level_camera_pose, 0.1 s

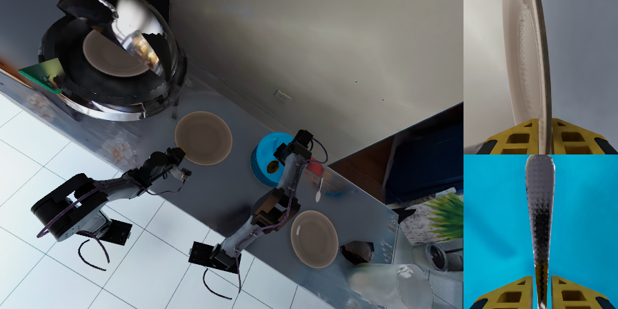R 497 864 373, 26 92 29, 73 1 -68, 9. L 52 872 348, 65 34 68, -23 94 -25, 4. Camera 988, 26 89 37, 96 -28 0
R624716343526592529573501432009 L513718337565534568477594475004

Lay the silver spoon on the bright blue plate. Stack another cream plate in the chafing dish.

R626714345527590533573503432000 L513718337565534568477594475000
